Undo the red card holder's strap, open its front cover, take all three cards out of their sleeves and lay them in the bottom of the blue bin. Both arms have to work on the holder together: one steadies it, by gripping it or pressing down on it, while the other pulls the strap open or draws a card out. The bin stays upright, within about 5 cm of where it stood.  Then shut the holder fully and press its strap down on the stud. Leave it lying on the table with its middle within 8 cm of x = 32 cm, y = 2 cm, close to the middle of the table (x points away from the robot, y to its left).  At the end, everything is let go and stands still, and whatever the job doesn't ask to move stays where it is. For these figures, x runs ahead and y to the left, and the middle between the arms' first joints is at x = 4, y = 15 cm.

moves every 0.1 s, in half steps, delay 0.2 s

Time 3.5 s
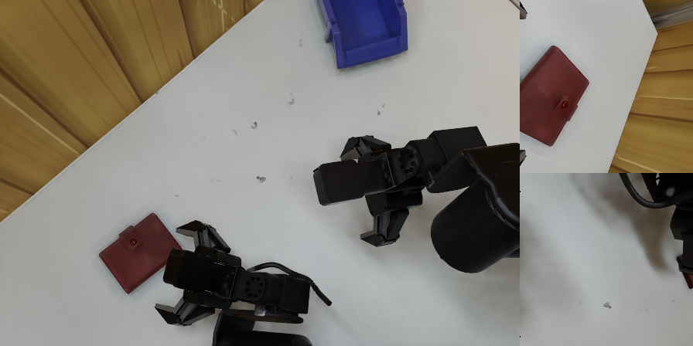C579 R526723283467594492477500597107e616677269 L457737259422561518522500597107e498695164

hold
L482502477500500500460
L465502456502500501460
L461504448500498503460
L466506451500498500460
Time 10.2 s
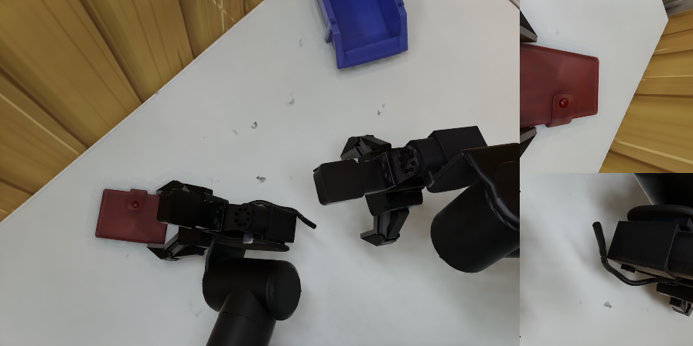C579 R526723283467594492477500597107e616677269 L452747278421561509511500599078e479685197

L499500502500500500487
hold
hold
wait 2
R500500500500500500460 L508472499500506500490
R500500500500500500460 L517444497500512500490
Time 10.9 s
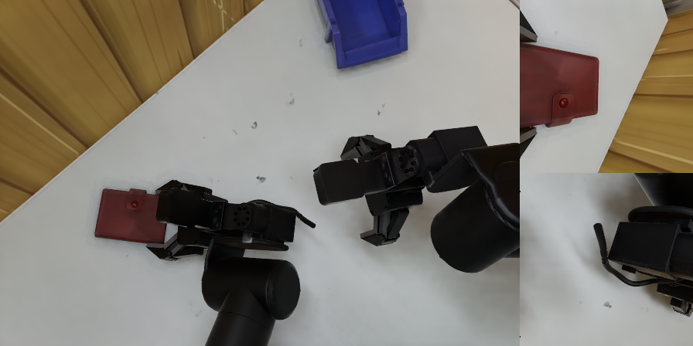C579 R526723283467594492477500597107e616677269 L451746278421561509511500599078e479686194

R500500500500500500460 L534468487501518496490
R500500500500500500460 L548496485501528496490
R500500500500500500468e496512478 L557504489500536500490
R500500500500500500480e497514473 L559502490500536500490
R501504496498500499493 L559502490500536500490e497510446
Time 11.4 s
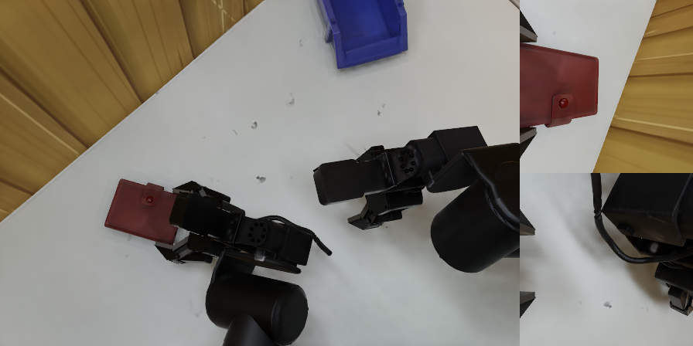C579 R526722284467594493477499597041e616677268 L461739278425560526533500594078e480691183

L559500490498538499490e498510447
L559502486498536499490
Re497512473 L554500489500534500490
Re496514470 L559502490500536500490
R502504497 L559500490500538500490
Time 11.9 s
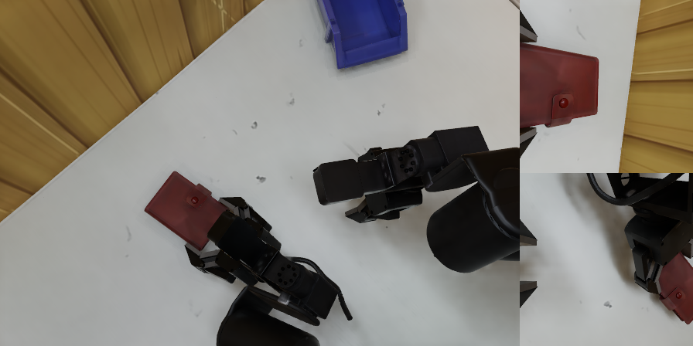C579 R526722283467594493477499597034e615678266 L475739276438560550562500578078e476692171

L557500489500538500490
L556498490500536500490e486496471
L556498490500536500490e489496475
Re497508480 L556498490500534500490
Re497508480 L554500489499536502490
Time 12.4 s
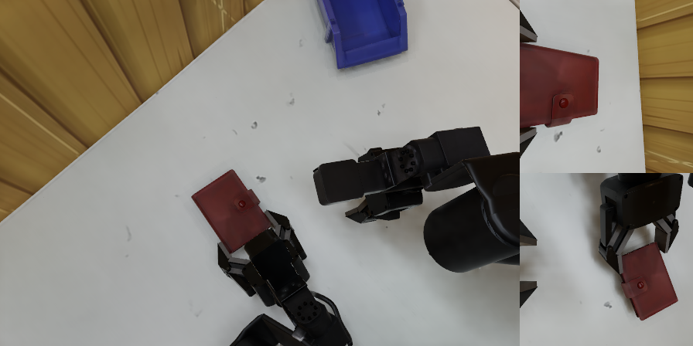C579 R526723283467594492477500597034e615680263 L489739274456560566583500555079e471691165

L555498492500536500490
R475518497 L543502491502532501490
R453536494 L536508494502530501490
R446538489500500497500 L521516495499516502490
R454530489 L508516499
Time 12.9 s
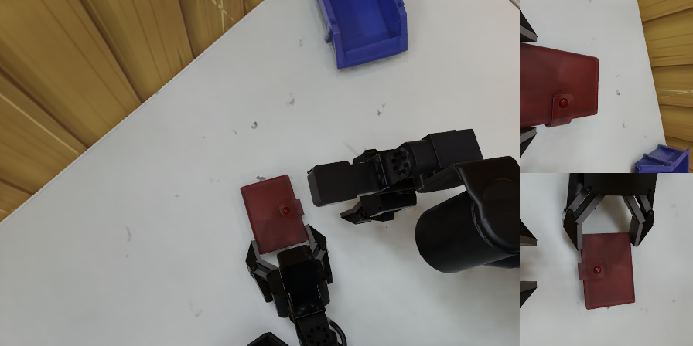C579 R523725283467594492477500597034e612682261 L503740272479560577596499527079e466689162

R460524491 L507516497
R478514497e475516477 L507510497
R482510497e477514477 L504510498
R482514494500500497500 L500510500
R481512496 L501512498
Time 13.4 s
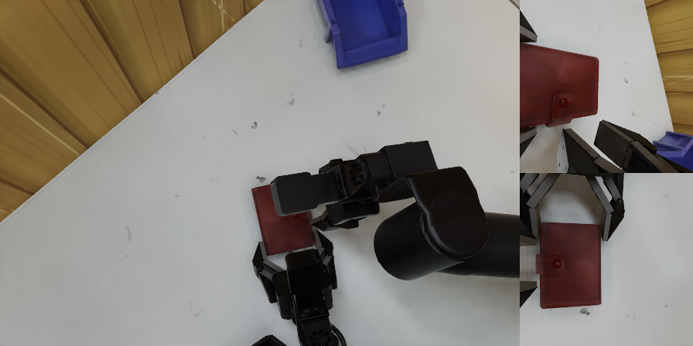C579 R514732281468595493477500597034e602687259 L505743272482560578597500523079e465689163

R482508497 L501508498
R487508498e483510478 L504506498
R486508495e485510477 L501506498
R489508495 L501508498
R490506497 L501508498
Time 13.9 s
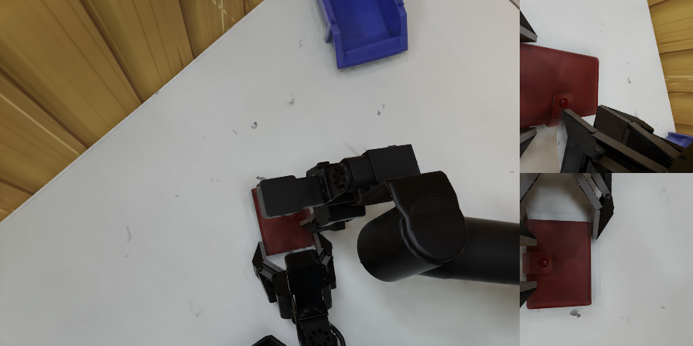C579 R510735280469595493477500597034e598689257 L505745272482560578597500523079e466689163

R490504497 L503506500
R492502497
R497500498
hold
hold
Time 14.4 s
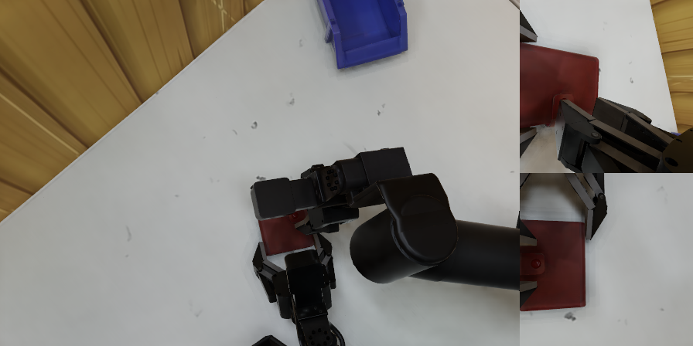C579 R508736280469595493478500597034e596690256 L505747272482560578597500523079e466689163

hold
hold
hold
hold
hold
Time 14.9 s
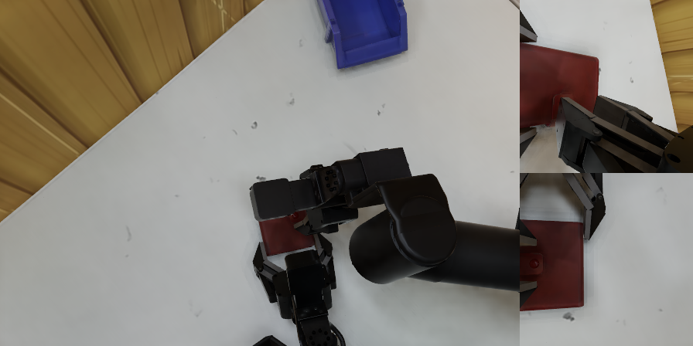C579 R508736280469595492477500597034e595690255 L505747272482560578597500523079e466689163

R490510497
R483518496
R482518494501500498500
R485514497
R488508499
R496508499
